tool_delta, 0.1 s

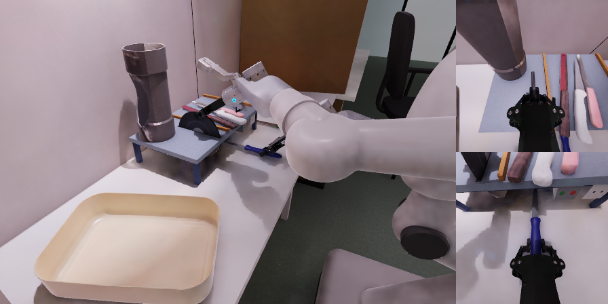R 134 518 822, -65 69 31, 48 6 88, 28. L -97 374 821, -71 58 40, 49 0 87, 6. Camera 541, 0 54 84, 100 0 0

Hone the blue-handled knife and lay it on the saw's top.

R502494486510502511472 L500500500500500500494
